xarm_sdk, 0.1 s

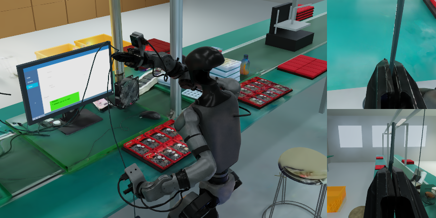R 165 314 534, 3 95 30, 100 -3 0, 3. L 75 344 60, 87 -16 -46, -10 -98 15, 3. Camera -796 1013 958, 64 -61 -47, -69 -72 0
right.set_servo_cartesian([165.3, 314.3, 533.8, 0.7, -72.4, -92.3])
right.set_gripper_position(28)
left.set_servo_cartesian([75.4, 344.5, 60.3, 161.9, -60.9, 9.9])
left.set_gripper_position(31)

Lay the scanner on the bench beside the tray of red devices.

right.set_servo_cartesian([168.1, 316.1, 519.1, -0.5, -75.9, -91.5])
right.set_gripper_position(0)
left.set_servo_cartesian([59.1, 354.5, 67.1, 162.4, -61.8, 12.5])
left.set_gripper_position(0)
